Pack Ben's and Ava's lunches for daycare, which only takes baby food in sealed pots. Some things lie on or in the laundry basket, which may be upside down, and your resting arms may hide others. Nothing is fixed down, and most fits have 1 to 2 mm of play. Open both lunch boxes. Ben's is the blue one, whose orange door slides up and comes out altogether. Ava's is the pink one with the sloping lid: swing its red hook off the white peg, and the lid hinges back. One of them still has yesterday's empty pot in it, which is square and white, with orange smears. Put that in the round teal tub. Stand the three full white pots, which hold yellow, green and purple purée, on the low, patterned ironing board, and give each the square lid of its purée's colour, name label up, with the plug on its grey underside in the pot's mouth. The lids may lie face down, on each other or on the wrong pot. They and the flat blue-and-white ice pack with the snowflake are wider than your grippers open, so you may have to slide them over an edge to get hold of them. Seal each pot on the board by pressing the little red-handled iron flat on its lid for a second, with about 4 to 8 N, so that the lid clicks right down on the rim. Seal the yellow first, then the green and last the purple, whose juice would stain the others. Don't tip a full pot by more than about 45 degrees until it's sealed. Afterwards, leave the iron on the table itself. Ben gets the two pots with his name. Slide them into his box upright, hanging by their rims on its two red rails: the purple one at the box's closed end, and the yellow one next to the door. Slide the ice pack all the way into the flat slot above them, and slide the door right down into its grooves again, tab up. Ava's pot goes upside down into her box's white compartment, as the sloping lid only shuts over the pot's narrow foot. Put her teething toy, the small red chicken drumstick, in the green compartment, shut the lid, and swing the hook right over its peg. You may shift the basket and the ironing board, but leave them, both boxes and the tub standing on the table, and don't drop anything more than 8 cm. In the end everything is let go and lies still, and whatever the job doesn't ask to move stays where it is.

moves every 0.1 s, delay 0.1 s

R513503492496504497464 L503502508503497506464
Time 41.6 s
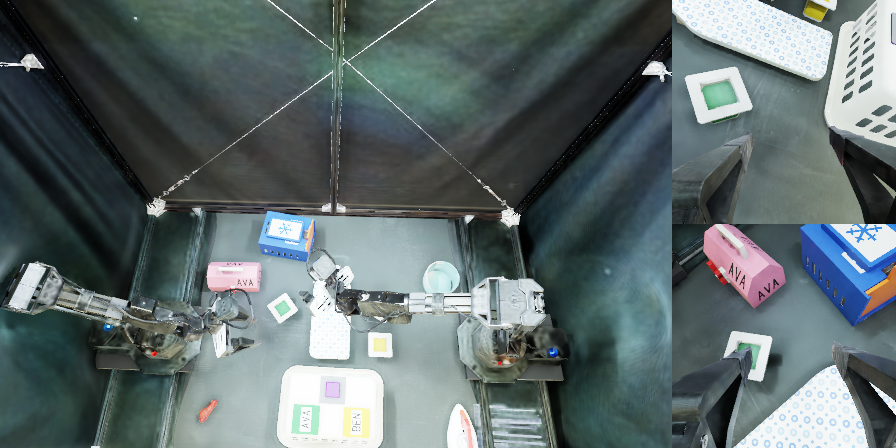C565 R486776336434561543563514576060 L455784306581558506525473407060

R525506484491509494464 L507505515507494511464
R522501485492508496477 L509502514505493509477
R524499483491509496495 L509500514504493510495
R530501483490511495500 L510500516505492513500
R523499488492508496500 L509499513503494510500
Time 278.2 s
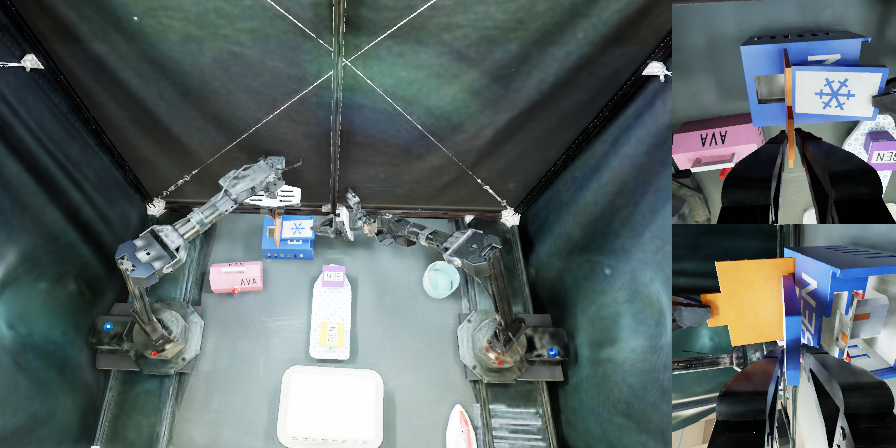C565 R488784381402521503521598499011 L463767382501600502600499496005

R503497502500500500490 L497505502
R503496503 L497504502
R503496504 L497504502
R502497504 L497504502
R501497501 L497504502
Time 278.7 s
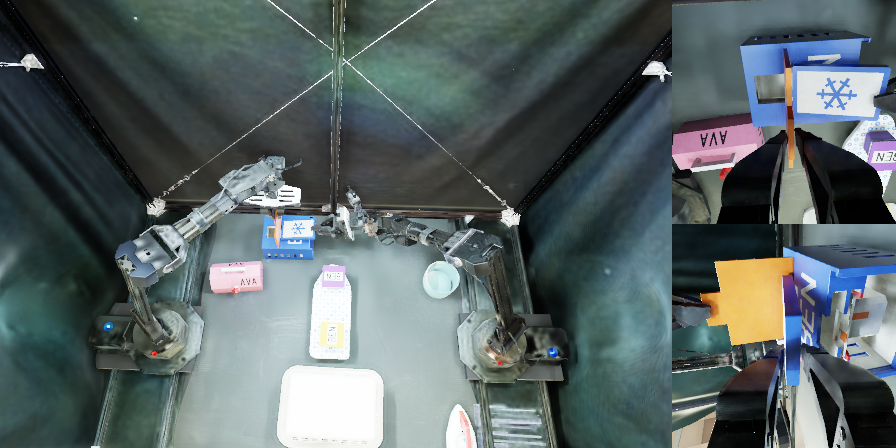C565 R489784381402521503521598499011 L463767382501600502600499496005

L497504502
L498504502
L497504502
L497504502
L498504502
L497504502
L497505502
L498504502
R510486500 L497504502
R520471499499500499490 L497505502
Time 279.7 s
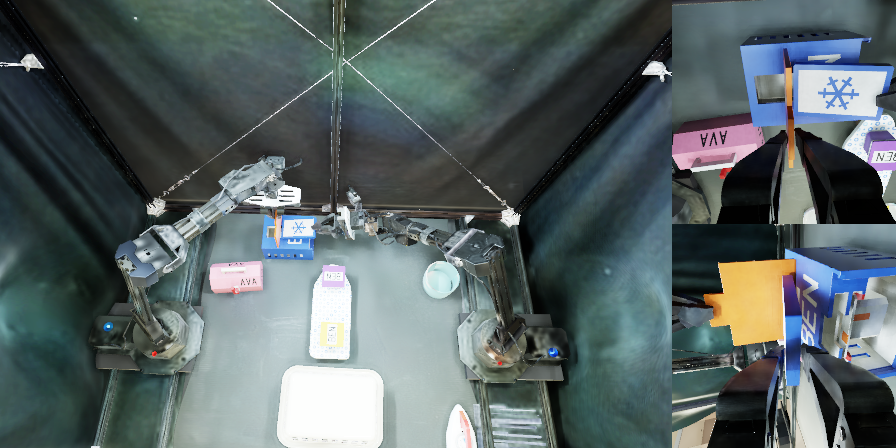C565 R489783381402521503521598499011 L463767382501600502600499496005

R532475500 L497504502
R539488501500499498490 L497504502
R539500501 L497504502
R538507499 L498504502
R535513498 L497504502
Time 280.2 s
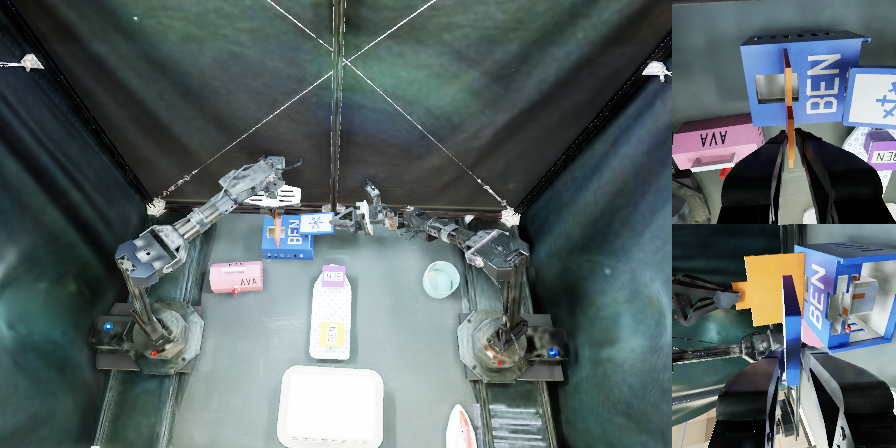C565 R505776382403522502522597498010 L463767382501600502600499496005

R532515497500499498490 L498504502
R521511498 L497504502
R510515498 L498504502
R502519498 L497504502
R501523498 L497504502
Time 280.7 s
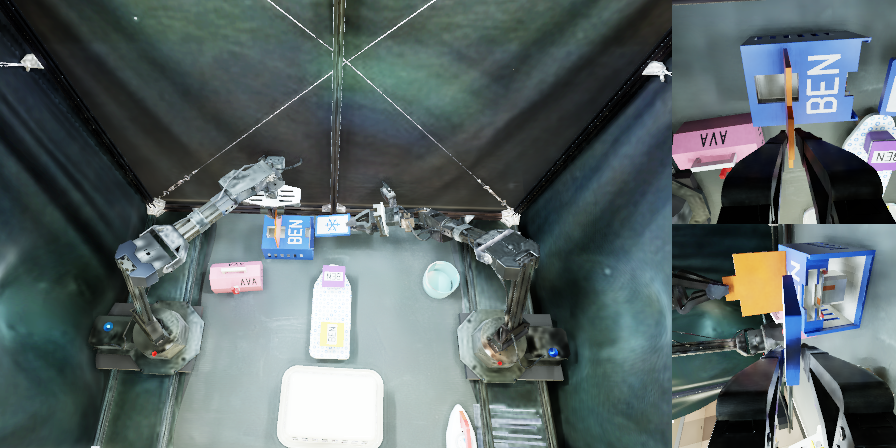C565 R514779382403523502523597500010 L463767382501600502600499496005

R500526497498499498490 L497505502
R500525498497499498490 L497504502
R500522499 L497504502
R501521499 L497505502
R501520500 L498504502
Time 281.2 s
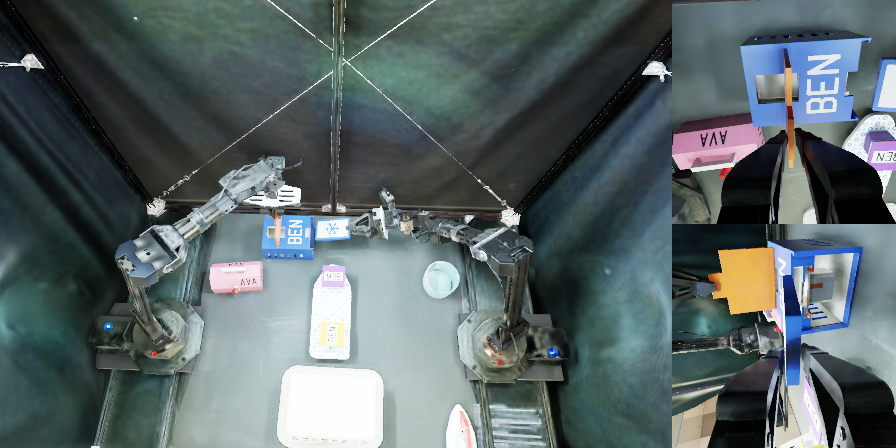C565 R514784381403523501523597499011 L463767382501600502600499496005

R501520500 L497504502
R501519500 L497505502
R501516500 L497504502
R501513499 L498504502
R501512499 L497504502
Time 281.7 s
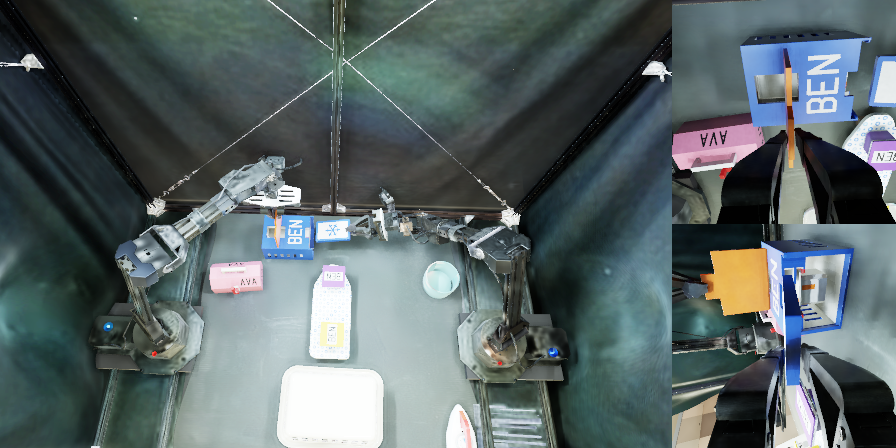C565 R514786381403523501523597499011 L463767382501600502600499496005

R501512499 L497504502
R500513499 L497505502
R500509499 L497504502
R500505500 L497504502
R500502500 L497504502
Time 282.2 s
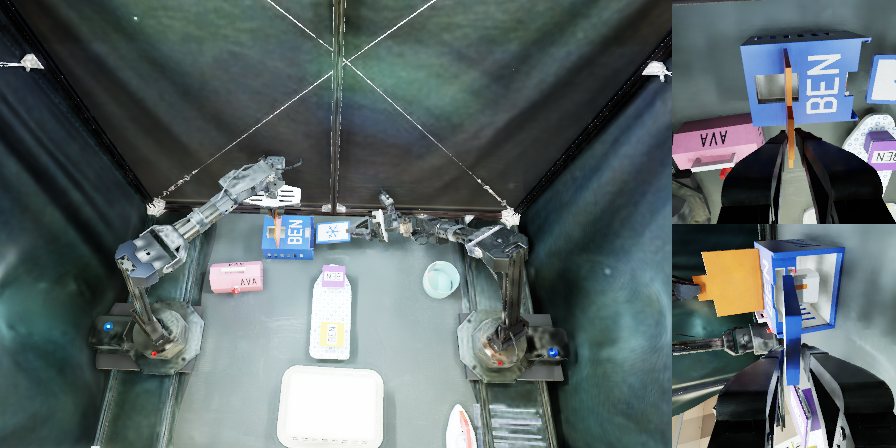C565 R515789381403524501524597498011 L463767382501600502600499496005

L498504502
L498504502
L497504502
L497504502
L497504502
R496500500 L497504502
R492500499 L497504502
R490499500 L498504502
R488497500 L498504502
R488495501 L497504502
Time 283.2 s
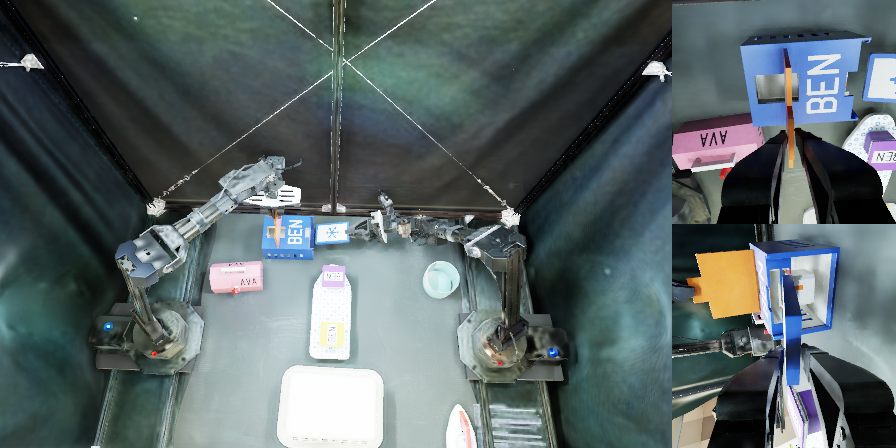C565 R513791381403525501525597497011 L463767382501600502600499496005

R488495502 L497505502
R488494502500499500490 L498504502
R489494502 L497504502
R491495501 L497505502
R494496501 L497504502
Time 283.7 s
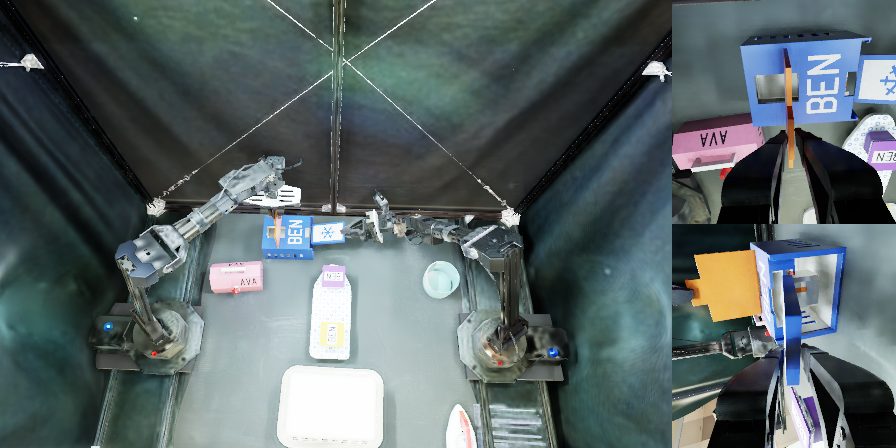C565 R511790381403526501526597496011 L463767382501600502600499496005

R495495500 L497505502
R495495501 L497504502
R495495501 L497504502
R496496500 L498504502
R497497500 L497504502
R498498501 L497504502
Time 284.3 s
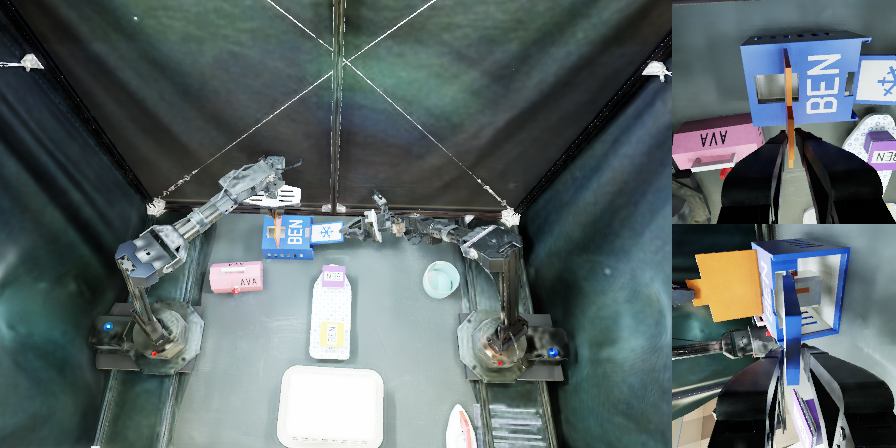C565 R509790381403526500525597497011 L463767382501600502600499496005

R498498501 L498504502
L498504502
L497504502
L497505502
L498504502
L497504502
L497505502
L498504502
R500498500 L498504502
R499495500 L498503502
R498492500 L497505502
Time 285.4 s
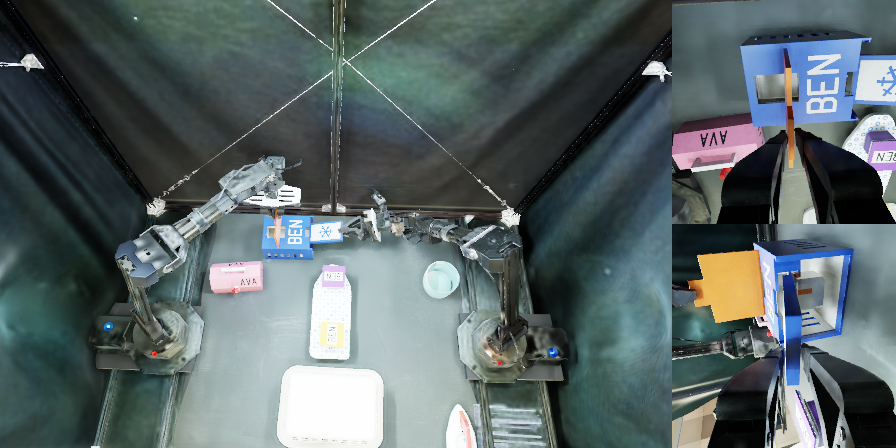C565 R509789381403526500526597497011 L463767382501600502600499496005

R497490498 L497504502
R498489499 L498505502
R498490499 L497505502
R498492500502500503490 L497504501
R497494500502500505490 L497504502
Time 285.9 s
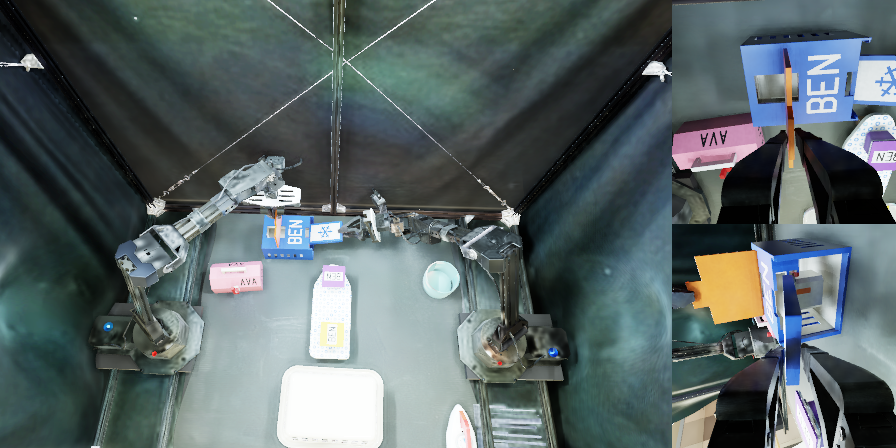C565 R509789381403526500526596495011 L463767382501600502600499496005

R496496499502500508490 L498504502
R496501499501500509490 L498504502
R496502498500500510490 L498505502
R496503498499500509490 L498505502
R497501498499500506490 L498505502
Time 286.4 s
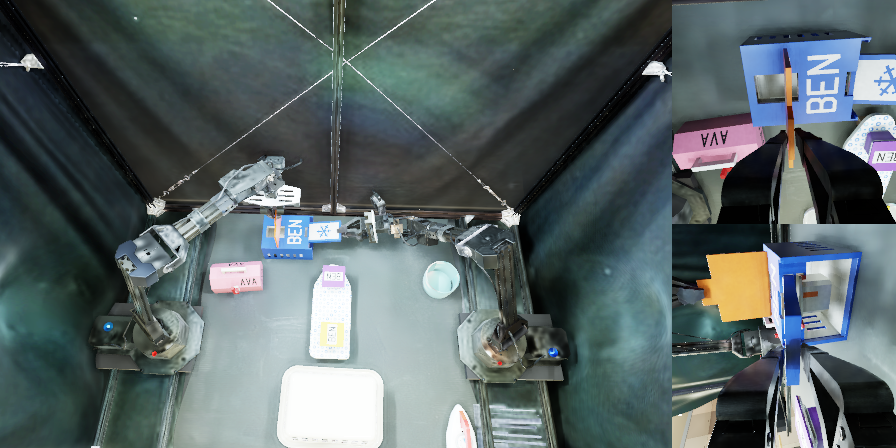C565 R508791382401515501515599498010 L463767382501600502600499497005

R497502498499500506490 L499504502
R495503498500499507490 L498503502
R496501498500499506490 L498504502
R496499498500500503490 L498505502
R497498498 L498504502
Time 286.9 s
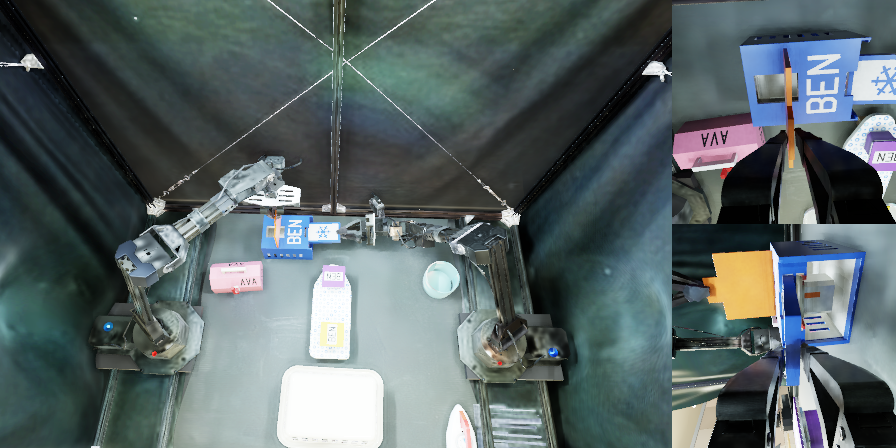C565 R507792382400509501509600498010 L463767382501600502600499497005

R497498498 L499505501
R498497499 L498505502
R498497499 L498504502
R498498498 L498505502
R498499499 L498504502
L498505502
L499505501
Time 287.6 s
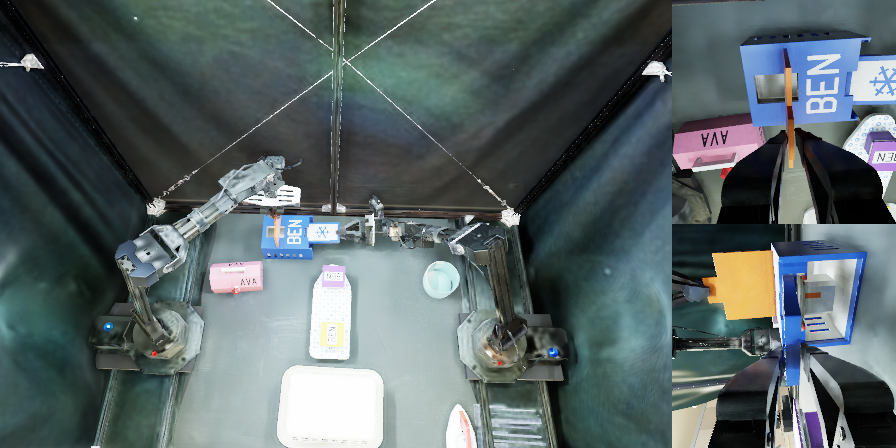C565 R507792381400508501508600498010 L463767382501600502600499497005

R500498499 L499504501
L498505502
L499505501
R500498499 L498505502
L498504502
R500498499 L499505501
L498505502
R495501500500499502490 L498504502
R490502500500499504490 L499505501
R484503501500500505490 L498505502
R481504501500500504490 L498505502
R478502501 L499505501
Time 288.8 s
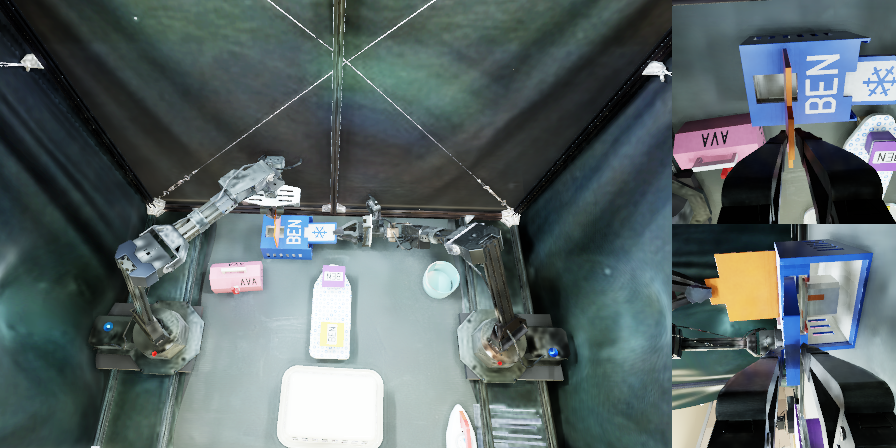C565 R503793381400504501503600497011 L463767383501600502600499497005

R477502501 L499504501
R476502500501499501490 L499504501
R475502499 L500504500
R475502499 L500504500
R475502499501499501490 L500503500
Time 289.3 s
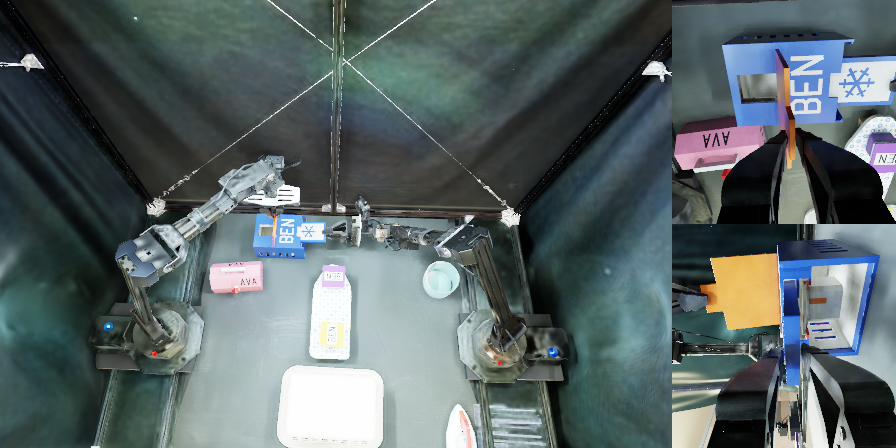C565 R494793382400501501501600497011 L463768383500600502600500497005

R482501500 L499503500
R490501500 L500503500
R496501501501500499514 L500503500
R497501501501500499510 L500503500
R498501501501500499507 L500503500
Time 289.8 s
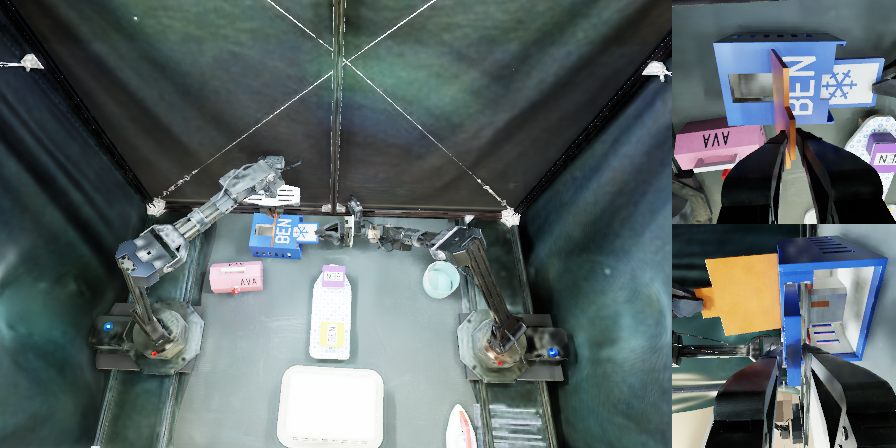C565 R490793381400500500500600497020 L463768383500600502600500497005

R500502503 L500503500
R503503504 L500503500
R503502505
R509499505 L499503501
R515496506501501500500 L500503500
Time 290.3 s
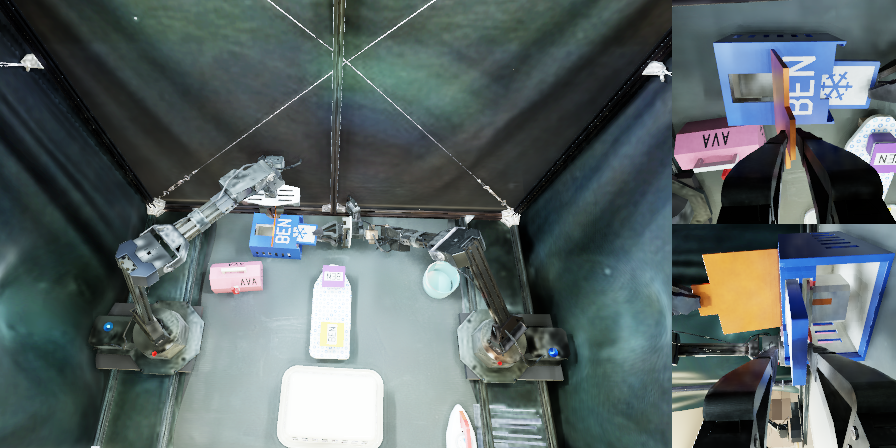C565 R489793380400501500501600497020 L463768383500600502600500497005

R519496506 L499503500
R520496503 L500503500
R512499500501500500492 L499503500
R504502497500499500492 L500503500
R501502496500499500483 L500503500
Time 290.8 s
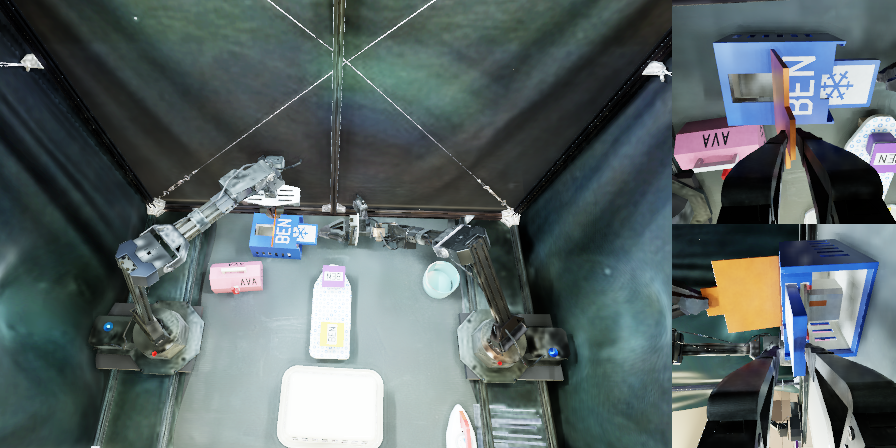C565 R494793383400500501500600498013 L463768383500600502600500497005

R501502497500500500486 L500502499
R501503497 L499503500
R502502498 L499502501
R502502497 L499503501
R502503497 L499503501
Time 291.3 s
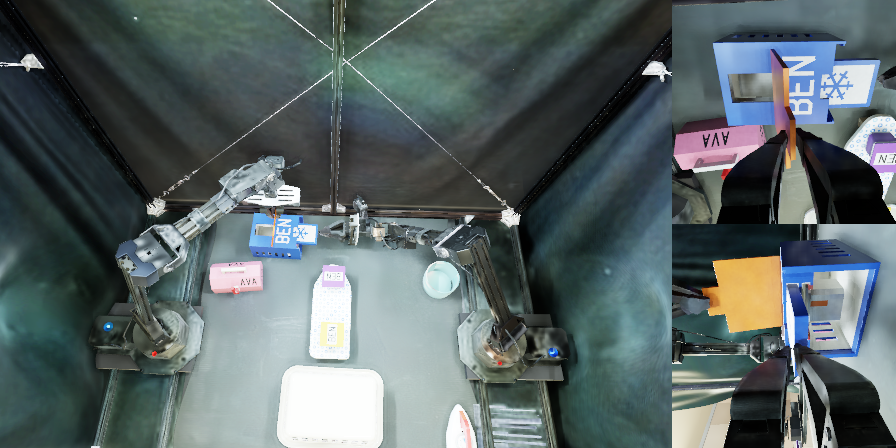C565 R495793383400500501500600498000 L463768383500600502600500497005

R494503498 L500502500
R486503498 L499503500
R481502498 L499502500
R481502499 L499503500
R484503499 L499503500
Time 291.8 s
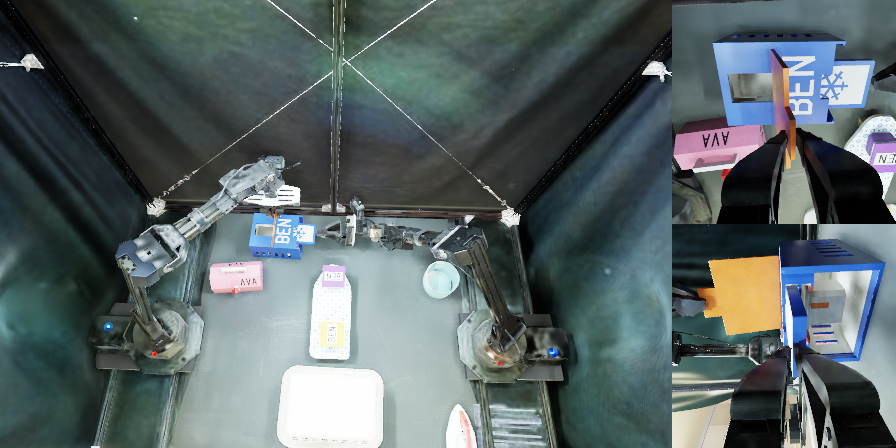C565 R490793382400500501500600498000 L463768383500600502600500497005

R487502501 L499503500
R488502501 L499503501
R489502500 L499503500
R489502500 L500503500
R489502500
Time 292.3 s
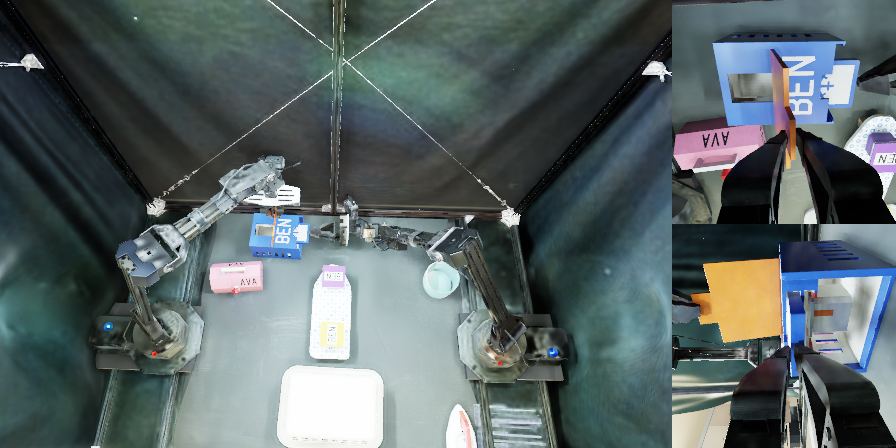C565 R486793382400500501500600498000 L463768383500600502600500497005

R490502500 L499503500
R493502500 L500503500
R496502500 L499503500
R496501500 L499503500
R496501500 L500503500
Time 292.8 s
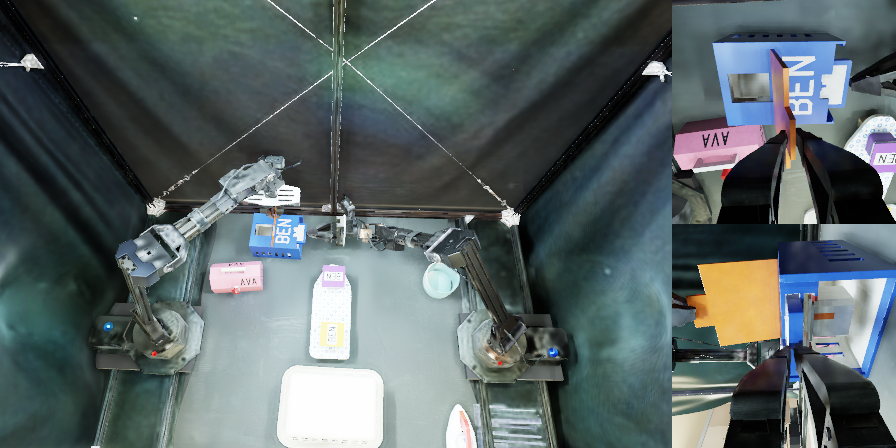C565 R485794382400500501500600498000 L463768383500600502600500497005

R496501500 L499502501
R497501501 L499503500
R498501500
L500503500
L499503500
hold
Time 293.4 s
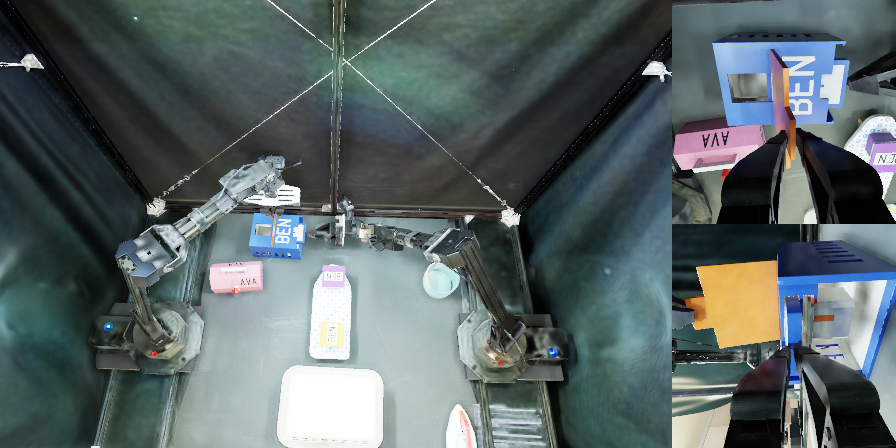C565 R484794382400500501500600498000 L463768383500600502600500497005

L499503500
L500503500
L499503501
hold
L499503500
L499503501
L499503500
R496500500 L499503501
R491499501500501500500 L499503500
R488501499 L499502501
R487500498500502500500 L499503500
R491500499 L499503500
R490500497 L499503501
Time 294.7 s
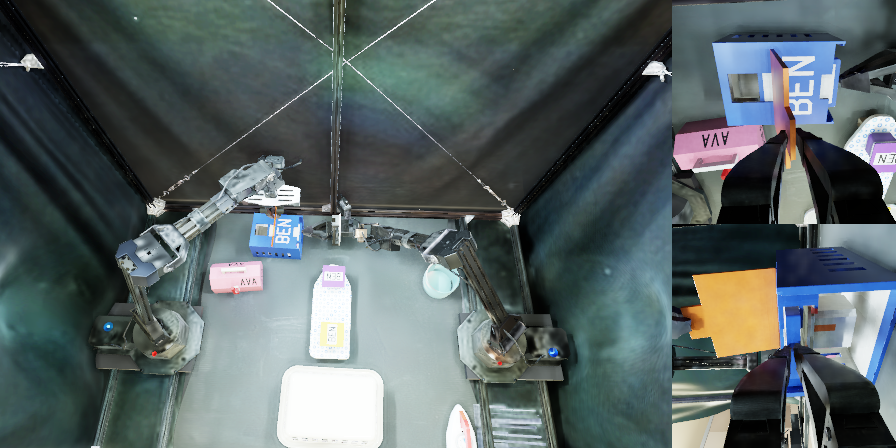C565 R481794384400501503501600497000 L463768383500600502600500497005

R488499494 L499503500
R487499492501499500500 L499502501
R485499488 L499503501
R483498487501498501500 L500503500
R482498484 L499502501
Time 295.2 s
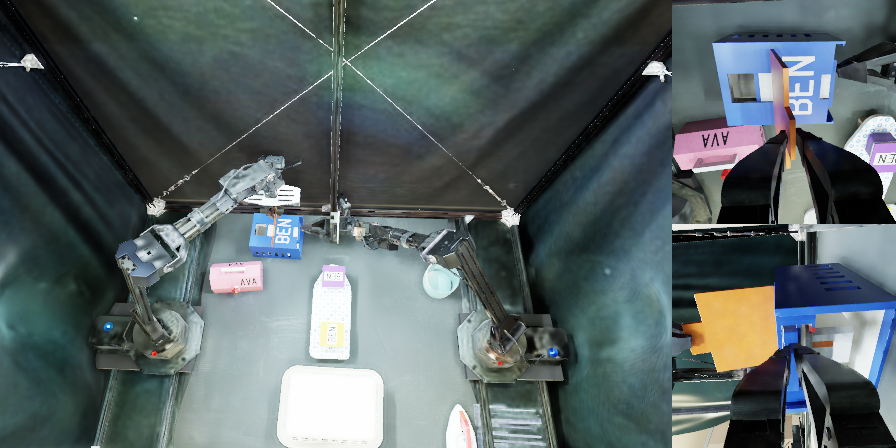C565 R480795387400501508501600496000 L463768383500600502600500497005

R483498481501497500500 L499503500
R484498478501496500500 L499503501
R485499477502495500500 L499503500
R485497476502495501500
R486497476502495501500 L499503500
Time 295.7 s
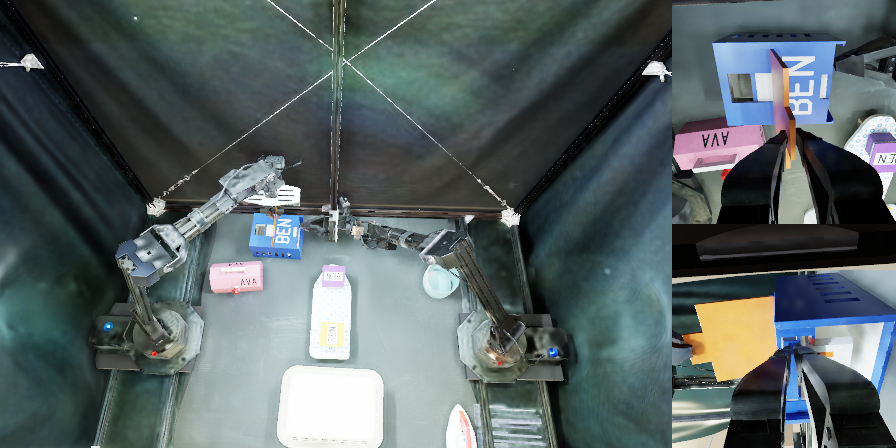C565 R479795389401501510501600496000 L463768383500600502600500497005

R486497476501495501500 L499503500
R486497476501495500500 L499503500
R487498477501495500500 L499503500
R487498477501495500500
R487498478501495500500 L499503501
R487497477501495500500 L500503500
R487498478501495500500 L499502500
R487497478501495500500 L499503501
R487497478501495500500
R487498476501495500500 L499503500
R487498477501495500500 L500503500
R487497478501495501500 L499503500
R487497477501495501500 L499503501
R488498477501495500500 L500503500
R487496477501494501500
R487497477501494500500 L499502500
R488498477501495500500
R488497477501495501500 L499503501
R487497477501495501500
R487497477501495501500 L500503500
R488497477501494500500 L499503500
R500500500500500500500 L499503500
R500500500 L499503500
R498500497 L499502501
R498499497 L499502500
R506497496 L496502501
R512494493 L492500502501499500496
R516494489501499497500 L490501501
R518492491502499495500 L490501502
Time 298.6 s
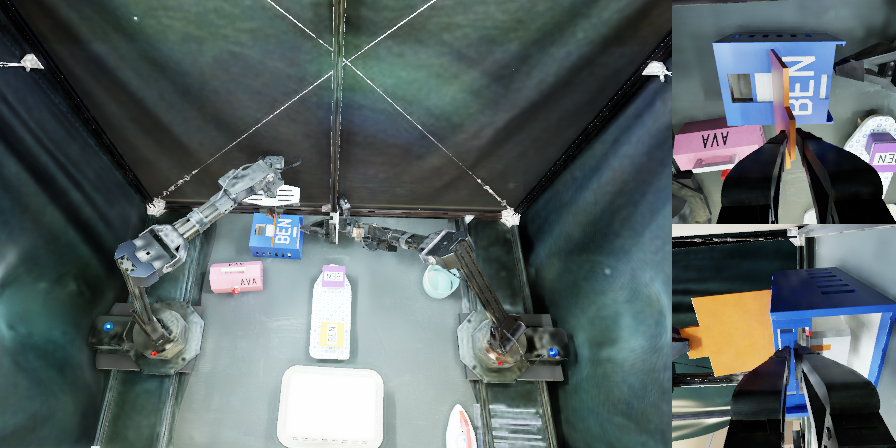C565 R480795385400502508502600496000 L462768383501600503600499497005

R519494500502500494500 L491502501
R519494505502501495500 L491503501
R519495509501502495500 L491504501
R520495511500503495500 L491504501
R520496513500503495500 L492506501498500502497
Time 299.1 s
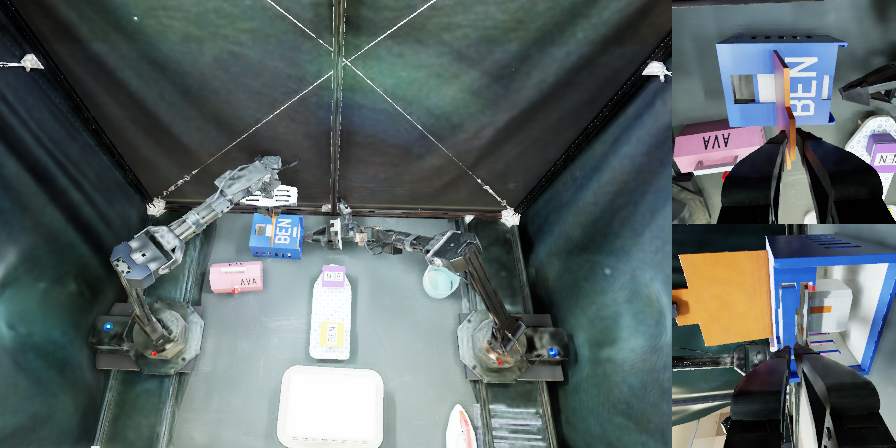C565 R482794379400509503509600499000 L461768383502600504600498497005

R520496513500503496500 L492506501498500502497
R517495515518502497500 L493505501
R516495518535500498500 L492505502
R515495519545499498500 L493506501498499502497
R515496519547499498500 L493506501498499502497
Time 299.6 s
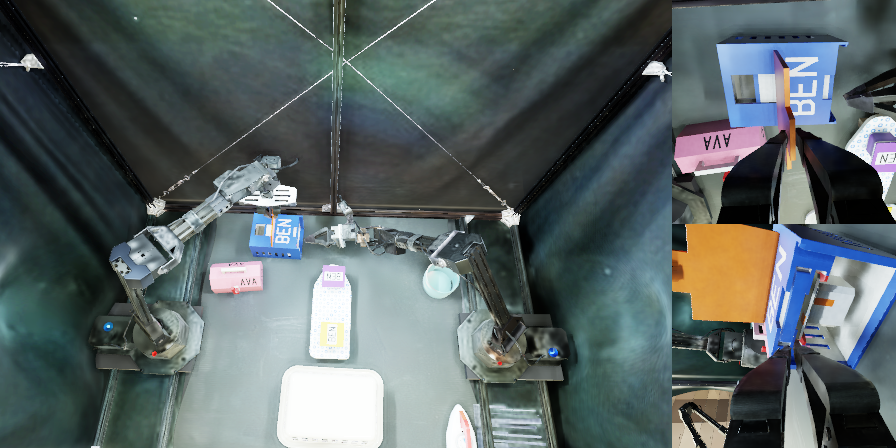C565 R483794376401514501513592536000 L461768383503600503600497497005

R515496520547499498500 L493505501
R514496519547499498500 L492505502
R514496520546499498500 L493505501
R514496519546499498500 L493506501
R513496518546499499500 L493506501
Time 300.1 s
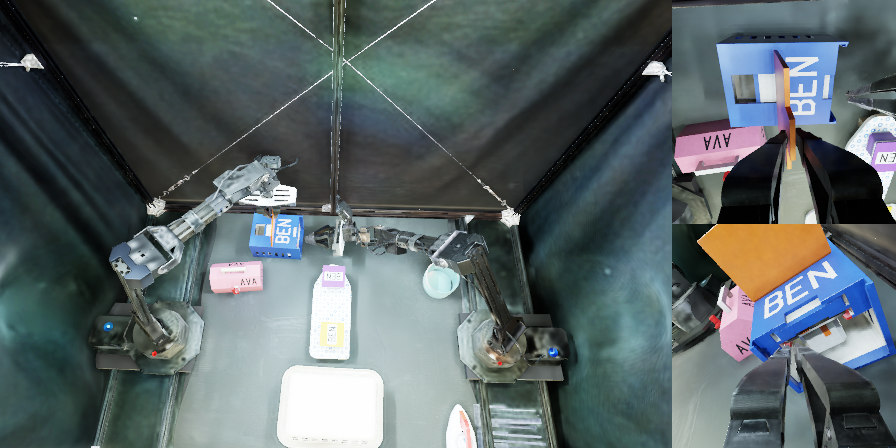C565 R484795377401514501508546588000 L461768383503600503600497497005

R513496517546498499500 L493506501
R511498515527500499500 L493506501499499503497
R511498515510503500500 L493506501499499503497
R512499516501504500500 L493506501498499502497
R512498516499504500500 L493506501
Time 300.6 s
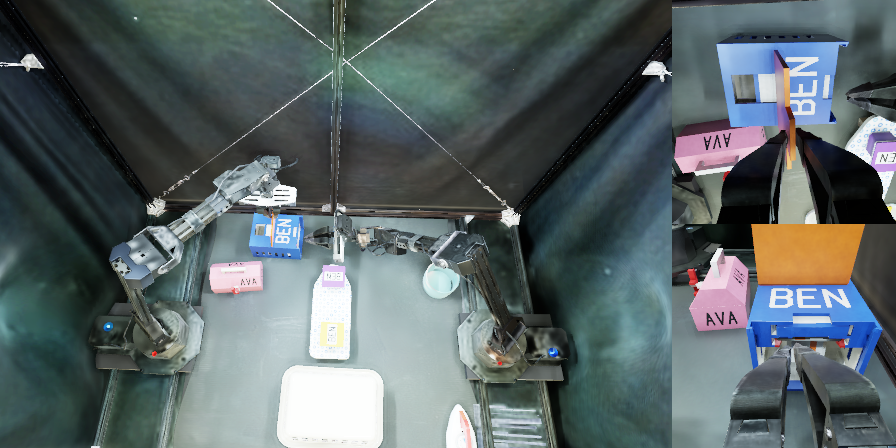C565 R484795377401514501501499600000 L461768383503600503600497497005

R512498517499505500500 L493506501
R512498517499505500500 L493506501
R513498518498505500500 L492506501499499503497
R511498515499504500500 L493506501499499503497
R509497512499503500500 L493506501
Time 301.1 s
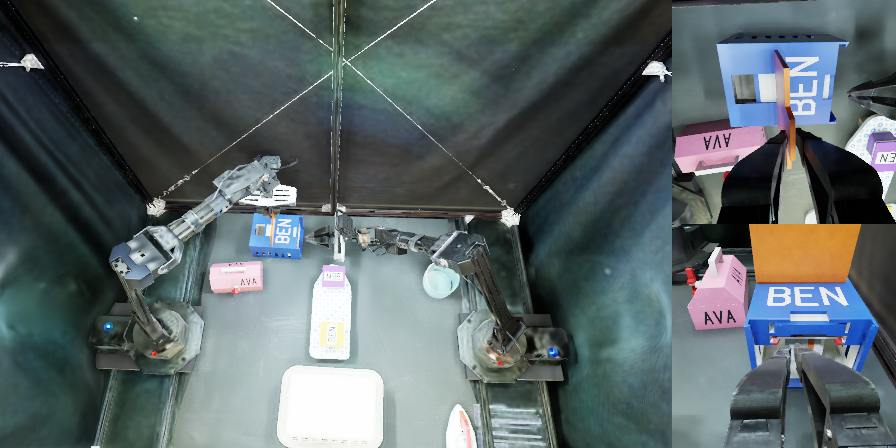C565 R485795379401514503503499600000 L461768383503600503600497497005

R505499507 L493506501
R501499502 L493506501499499503497
L493506501499499503497
L493506501
L493506501
